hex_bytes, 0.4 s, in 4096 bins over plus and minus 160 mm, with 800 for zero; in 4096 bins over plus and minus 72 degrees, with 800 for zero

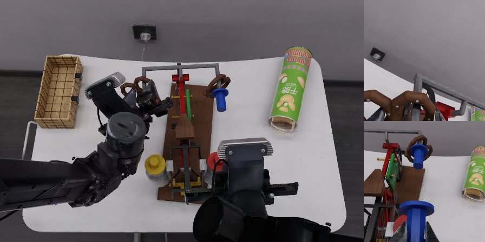R 89 629 217, -6 50 87, 100 0 7, 17. L -78 672 382, 12 28 95, 82 -57 6, 44. Camera 866, 0 91 42, 100 0 0

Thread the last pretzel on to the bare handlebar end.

800800800800800800FFF7FA80B8047F67FB7FC5AD
